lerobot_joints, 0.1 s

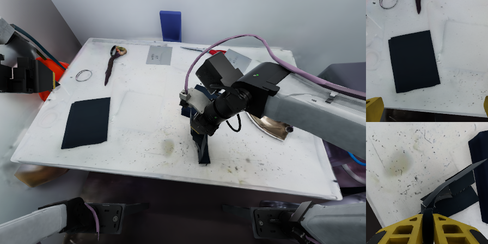R joints 41 98 80 -52 -13 -13, 269 -27 137, 11 39 -92, 84 -53 -13, 8. L joints 14 77 99 -83 7 11, 278 359 311, 49 0 -87, 1 -100 0, 94. Camera 63 12 552, 46 2 -89, 2 -100 -1
{"right_j1.pos": 40.7, "right_j2.pos": 97.9, "right_j3.pos": 79.6, "right_j4.pos": -51.5, "right_j5.pos": -13.1, "right_j6.pos": -12.8, "right_grip.pos": 9, "left_j1.pos": 13.9, "left_j2.pos": 77.1, "left_j3.pos": 98.6, "left_j4.pos": -82.6, "left_j5.pos": 6.6, "left_j6.pos": 11.4, "left_grip.pos": 99}

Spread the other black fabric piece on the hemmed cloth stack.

{"right_j1.pos": 39.6, "right_j2.pos": 99.7, "right_j3.pos": 84.9, "right_j4.pos": -55.9, "right_j5.pos": -16.7, "right_j6.pos": -20.7, "right_grip.pos": 0, "left_j1.pos": 13.9, "left_j2.pos": 77.1, "left_j3.pos": 98.6, "left_j4.pos": -82.6, "left_j5.pos": 6.6, "left_j6.pos": 11.4, "left_grip.pos": 100}
